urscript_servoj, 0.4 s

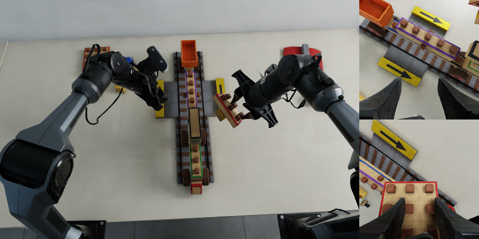R joints 17 95 -75 19 65 65, 317 -142 175, 11 32 -94, -80 -53 -28, 45. L joints -18 107 -83 -27 54 55, 388 86 160, 22 -45 -87, -88 -47 1, 57. Camera -25 34 827, 43 -1 -90, -3 -100 0
servoj([0.2953, 1.6588, -1.3046, 0.3335, 1.1386, 1.1340]) # right
rq_move(140) # right
servoj([-0.3107, 1.8691, -1.4473, -0.4758, 0.9353, 0.9663]) # left
rq_move(109) # left

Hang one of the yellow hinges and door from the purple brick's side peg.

servoj([0.1283, 1.7273, -1.2526, 0.6079, 1.1731, 1.0850]) # right
rq_move(255) # right
servoj([-0.3190, 1.8751, -1.4570, -0.4584, 0.9213, 0.9524]) # left
rq_move(108) # left
